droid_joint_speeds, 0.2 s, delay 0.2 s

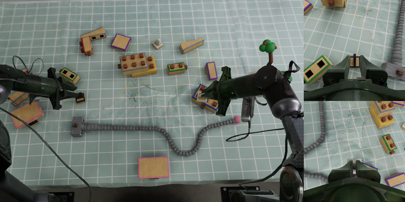R joints -2 87 -59 39 59 80, 312 -189 141, 22 52 -82, 97 -21 13, 5. L joints 14 109 -68 -47 65 -65, 367 244 70, 16 -63 -76, -97 -24 0, 19. Camera 3 -12 856, 38 -1 -93, -3 -100 0

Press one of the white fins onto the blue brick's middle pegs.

[-0.15, 0.03, 0.19, 0.25, -0.20, -0.02, 1.00, 0.00, 0.00, 0.00, 0.00, 0.00, 0.00, 0.81]
